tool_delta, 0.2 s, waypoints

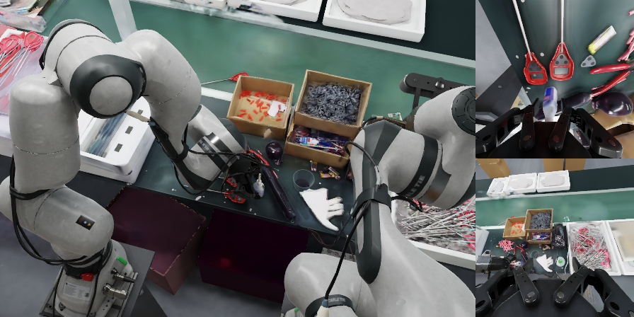R 357 747 514, 10 87 48, 96 4 -27, 89. L 67 1113 579, 52 84 -16, 28 1 96, 54. Camera 1151, 0 85 52, 100 0 0

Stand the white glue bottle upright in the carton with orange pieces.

L501499498500500500460
